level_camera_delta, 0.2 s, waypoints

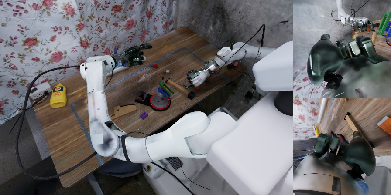R 264 901 772, -34 88 32, 69 0 73, 37, tips 40 -133 244, 42 -181 245, 37 -138 147, 59 -137 142, 72 -143 123. L 16 556 712, 97 -22 13, 9 77 63, 34, tips -34 149 231, -32 194 230, -9 153 138, 12 156 132, 27 165 118. Camera 1002, 0 81 59, 100 0 0

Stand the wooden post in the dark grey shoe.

R501530498500499499502t500500500i500500500 L500500500500500500502t500500500i500500500r500500500
